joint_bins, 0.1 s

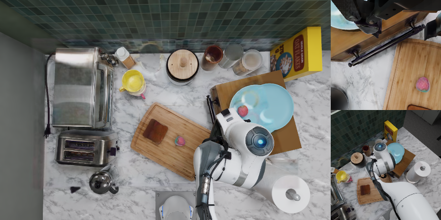R joints 13 -12 -34 -132 -9 121 -86, 448 -185 238, 0 0 -100, -96 30 0, 76. Camera 507 31 1070, 4 2 -100, -1 -100 -2

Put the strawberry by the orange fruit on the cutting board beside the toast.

126 145 122 144 140 126 113 235
